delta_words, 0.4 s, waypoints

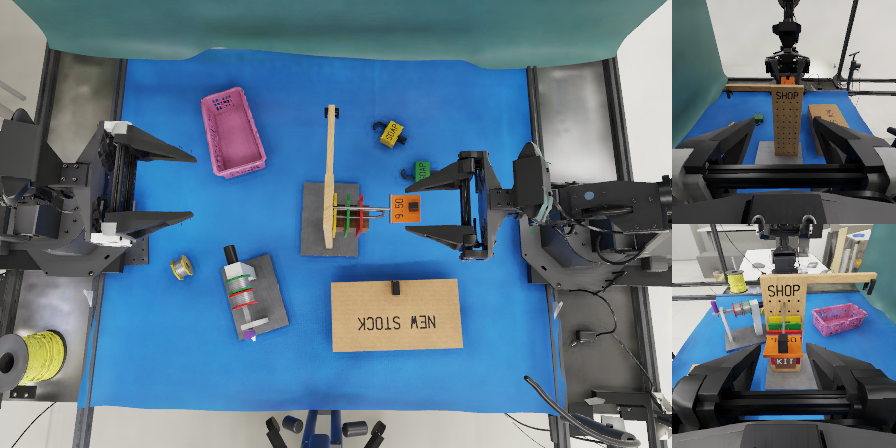R 120 554 129, -99 16 2, 2 1 100, 50. L -190 479 140, 100 6 0, 0 -1 -100, 65. Camera 771, 1 98 19, 100 -1 0

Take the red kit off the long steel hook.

R right 19 up 5 tipleft 1 open 1 L right 0 tipaway 0
